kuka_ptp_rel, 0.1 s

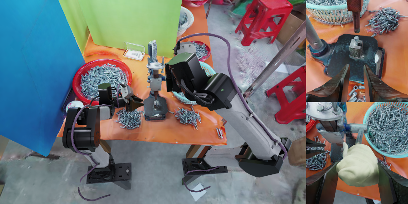R joints 46 69 97 -65 34 22, 250 -93 382, 86 8 -50, 10 -100 2, 56. L joints -2 95 36 29 73 29, 320 59 121, 21 -97 -14, -98 -21 -1, 21. Camera -154 24 894, 52 -3 -85, -7 -100 -1

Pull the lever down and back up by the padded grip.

R: PTP_REL {A1 -2.56, A2 2.74, A3 3.57, A4 0.24, A5 -2.80, A6 -2.05}
R: GRIP(14.3)
L: GRIP(21.9)
